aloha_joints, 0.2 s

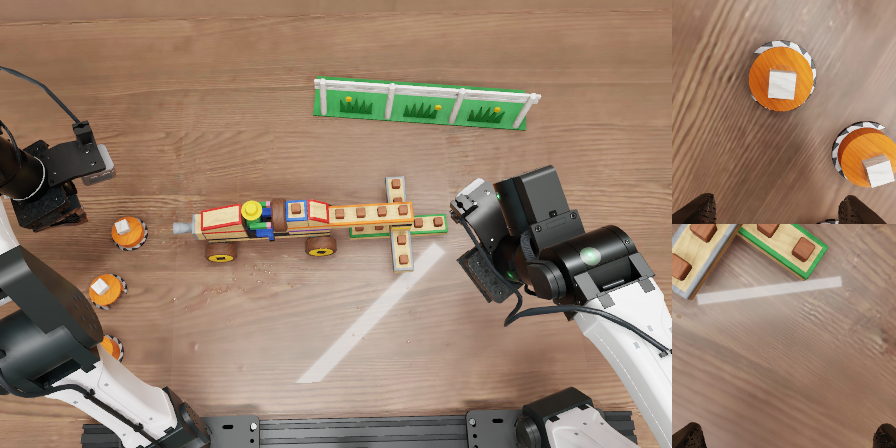R joints 19 65 56 -63 -2 -18, 234 -168 167, 34 12 -93, 59 -80 11, 58. L joints 29 111 101 -84 9 93, 319 400 157, 3 -18 -98, -89 -44 5, 45. Camera 20 38 903, 33 -1 -94, -2 -100 0
[0.502, 1.938, 1.768, -1.472, 0.150, 1.616, 0.48, 0.329, 1.140, 0.985, -1.091, -0.043, -0.321, 0.62]

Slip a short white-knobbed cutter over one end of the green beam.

[0.523, 1.923, 1.685, -1.398, 0.211, 1.687, 0.47, 0.329, 1.140, 0.985, -1.091, -0.043, -0.321, 0.62]
